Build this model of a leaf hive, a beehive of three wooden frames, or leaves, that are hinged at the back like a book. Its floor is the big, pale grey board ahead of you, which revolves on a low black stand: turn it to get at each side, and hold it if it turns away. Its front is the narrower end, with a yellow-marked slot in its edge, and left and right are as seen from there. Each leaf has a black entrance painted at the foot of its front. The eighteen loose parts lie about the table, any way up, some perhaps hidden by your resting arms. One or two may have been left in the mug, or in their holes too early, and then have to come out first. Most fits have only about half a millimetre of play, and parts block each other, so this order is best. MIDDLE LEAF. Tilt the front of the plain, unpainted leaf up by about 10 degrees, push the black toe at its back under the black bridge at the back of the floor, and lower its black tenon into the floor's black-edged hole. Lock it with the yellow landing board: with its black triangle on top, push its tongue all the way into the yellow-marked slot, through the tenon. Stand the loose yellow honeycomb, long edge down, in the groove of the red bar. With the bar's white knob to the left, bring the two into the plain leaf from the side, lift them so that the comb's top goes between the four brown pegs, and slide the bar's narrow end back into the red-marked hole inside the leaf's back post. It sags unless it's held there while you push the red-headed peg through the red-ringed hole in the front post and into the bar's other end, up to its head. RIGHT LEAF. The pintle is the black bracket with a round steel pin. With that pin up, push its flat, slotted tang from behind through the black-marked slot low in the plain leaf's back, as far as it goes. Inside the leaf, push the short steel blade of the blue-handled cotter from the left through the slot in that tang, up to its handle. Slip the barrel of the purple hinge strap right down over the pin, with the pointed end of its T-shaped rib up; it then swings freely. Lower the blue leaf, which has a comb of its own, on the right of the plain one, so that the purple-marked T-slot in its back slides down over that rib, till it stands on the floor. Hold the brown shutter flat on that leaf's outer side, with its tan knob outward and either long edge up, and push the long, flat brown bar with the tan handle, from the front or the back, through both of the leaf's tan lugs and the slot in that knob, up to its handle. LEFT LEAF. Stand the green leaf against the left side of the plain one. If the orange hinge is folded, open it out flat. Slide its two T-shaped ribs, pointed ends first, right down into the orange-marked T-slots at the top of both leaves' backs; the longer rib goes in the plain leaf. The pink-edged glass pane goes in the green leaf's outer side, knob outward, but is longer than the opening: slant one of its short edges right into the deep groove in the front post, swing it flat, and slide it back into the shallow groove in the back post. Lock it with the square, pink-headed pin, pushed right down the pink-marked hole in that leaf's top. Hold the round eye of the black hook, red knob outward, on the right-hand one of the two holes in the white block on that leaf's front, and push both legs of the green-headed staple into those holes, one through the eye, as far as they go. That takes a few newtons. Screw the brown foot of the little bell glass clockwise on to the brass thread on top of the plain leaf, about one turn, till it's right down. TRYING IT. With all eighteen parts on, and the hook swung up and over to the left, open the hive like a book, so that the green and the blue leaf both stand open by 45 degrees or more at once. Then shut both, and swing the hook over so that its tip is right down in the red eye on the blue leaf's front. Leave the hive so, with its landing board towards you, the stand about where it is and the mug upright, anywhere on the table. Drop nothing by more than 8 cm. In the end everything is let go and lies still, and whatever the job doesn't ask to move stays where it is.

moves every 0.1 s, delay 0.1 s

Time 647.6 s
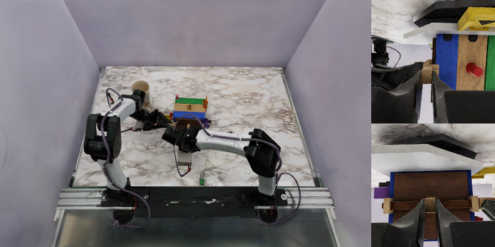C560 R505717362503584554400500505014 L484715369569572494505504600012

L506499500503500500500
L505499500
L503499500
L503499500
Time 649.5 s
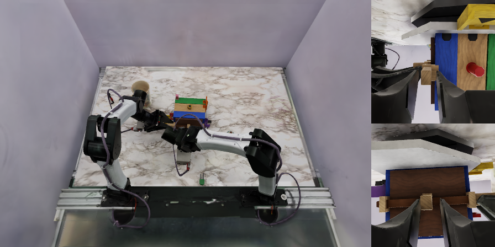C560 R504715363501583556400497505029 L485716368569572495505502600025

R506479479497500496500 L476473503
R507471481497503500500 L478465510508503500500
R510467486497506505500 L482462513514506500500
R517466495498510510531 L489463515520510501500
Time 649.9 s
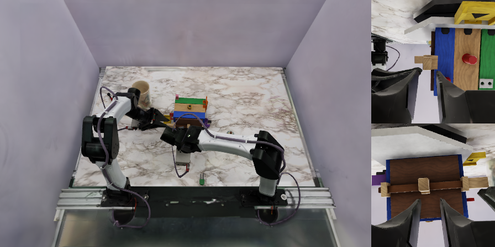C560 R503706360497582557400493506029 L478709370569573497504500600025

R520467500497513514531 L492465516524511502500
R520468503497514516522 L492467518526511504500
R519470506496514518500 L491467519528511505500
R519472505495514519500 L490465521529511506474
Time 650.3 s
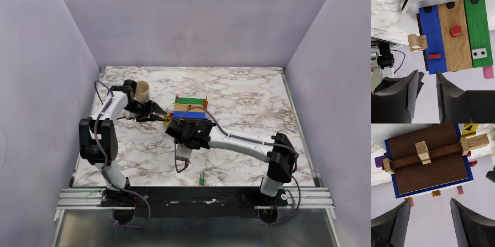C560 R507694362490579560405475517060 L478701374568573505515479597025

R517471503495513521500 L490465521529511506474
R519474504494514521500 L489464521529511506484
R521477505494514522500 L489464520530511507500
R523481507493515522500 L489467519529512508500
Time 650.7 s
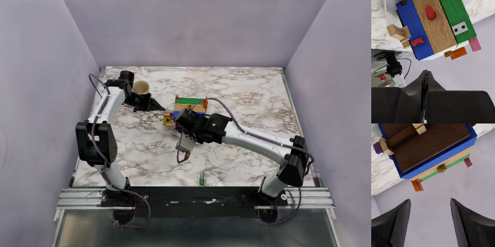C560 R514683365483576562415456530060 L476692379566573516525458587000

R524484507493515521500 L490469518530512509500
R524487505492515521500 L491471519529513510500
R523489504492515522500 L491473519529513510500
R524492503492515522500 L491472520530514511500
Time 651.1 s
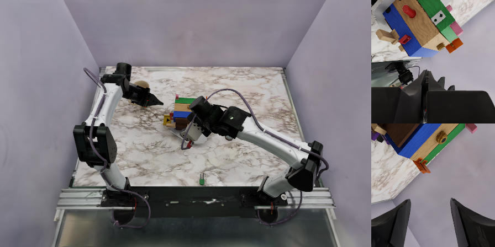C560 R524675369478573565433440544060 L475685382563573526538442572000

R525494502491515522500 L491474520530514511500
R527500501490515521500 L491478520528514512500
R527506501489515520500 L492481520527513512500
R527511500488515519500 L493487522526515513500
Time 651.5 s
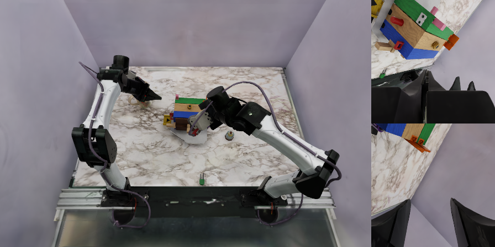C560 R535667371474569568456429555060 L473679385561571534551431552000

R526513499488515519500 L494494524525516514500
R526516498487515519500 L496502527524518515500
R527519497487516519500 L498511529522519515500
R526521496486516519500 L502523530519521516500
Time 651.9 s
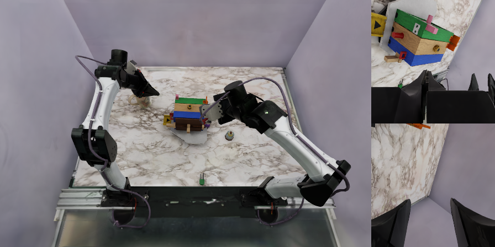C560 R547666372475567570480426564060 L471677389558571539564430531000

R525522495486516519500 L504529530519522517500
R523522493486515519500 L505531531519523517500
R523523491486515520500 L506531531519524516500
R521523489486515520500 L506534531518524516500
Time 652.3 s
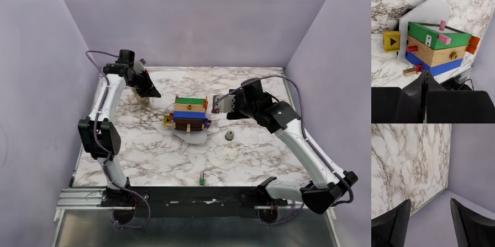C560 R558667372477566571507428569060 L473687393556576533578438510000

R520523488486515520500 L507538531517525515500
R510522490487509515500 L505530525514519512500
R508523489487509515500 L506532524513519511500
R508524488487509515500 L506533523512520511500
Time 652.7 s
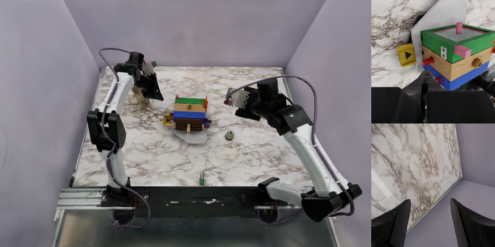C560 R566667371478565573528433568060 L475698396554580528584447491000

R507525489487508514500 L506530522511518509500
R510524488487509515500 L508538521510519509500
R509525487487510516500 L508542519510520510500
R506526488487508514500 L507535519510518508500
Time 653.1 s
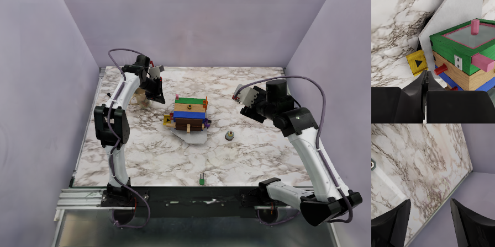C560 R572669369479565573545440566060 L476708398552583522585454475000

R508526486487510516500 L508540517509520509500
R508526485487511518500 L508543516508521509500
R505524488488508515500 L506533516508517507500
R504524486488509516500 L505530515508513505500
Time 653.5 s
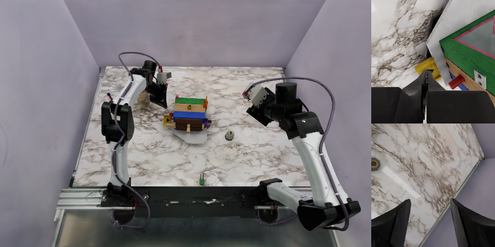C560 R579671366482565574561448560060 L478720398549586514582460460000

R503524486488509518500 L503526514508510503500
R507527483487513521500 L502528513508507502500
R510526482487515522500 L502536507506505502500
R506525482488514524500 L502531505504504502500
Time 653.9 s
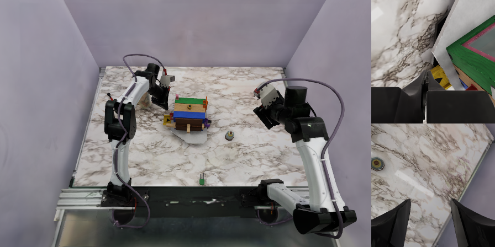C560 R585673362485565574576459551060 L478726399548586514580463454000

R502524482488513524500 L503521508504503502500
R497523486489508520500 L504509513506503501500
R494521487490507519500 L504507512505503501500
R493521489490506518500 L503508510504502501500
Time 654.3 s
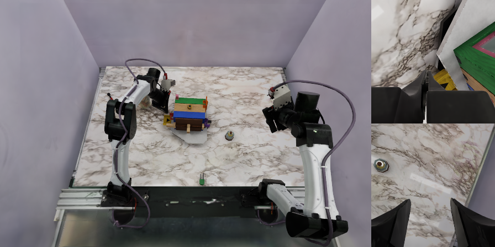C560 R589675358486564575588472539060 L478729398548587514580463453000

R495521489490507518500 L503508509504502501500
R494519491491505515500 L503507508503502501500
R492519491491504515500 L502506506
R492519491491503515500 L500503504
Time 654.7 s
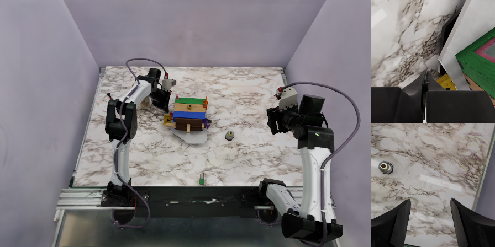C560 R591676356488564576593481531060 L479732400547587515580465450000

R494519490491505516500 L500499504
R494519490492505517500 L500495504
R492518492492503515500 L500494504
R489517495492500512500 L500496502
